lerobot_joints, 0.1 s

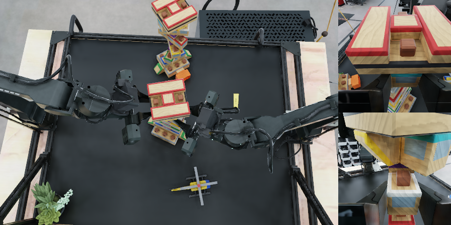R joints 17 85 46 29 39 7, -15 -21 239, 39 91 -14, 92 -39 0, 31. L joints -10 77 66 -18 -20 -10, -13 42 285, 19 -87 -45, -98 -21 0, 31. Camera -223 -13 959, 28 2 -96, 5 -100 0
{"right_j1.pos": 16.7, "right_j2.pos": 85.5, "right_j3.pos": 45.9, "right_j4.pos": 28.7, "right_j5.pos": 38.9, "right_j6.pos": 6.5, "right_grip.pos": 39, "left_j1.pos": -9.7, "left_j2.pos": 77.0, "left_j3.pos": 66.2, "left_j4.pos": -17.7, "left_j5.pos": -20.5, "left_j6.pos": -10.2, "left_grip.pos": 39}

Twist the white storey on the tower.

{"right_j1.pos": 16.7, "right_j2.pos": 85.5, "right_j3.pos": 45.9, "right_j4.pos": 28.7, "right_j5.pos": 38.9, "right_j6.pos": 6.5, "right_grip.pos": 0, "left_j1.pos": -9.7, "left_j2.pos": 77.0, "left_j3.pos": 66.2, "left_j4.pos": -17.8, "left_j5.pos": -20.4, "left_j6.pos": -10.1, "left_grip.pos": 55}
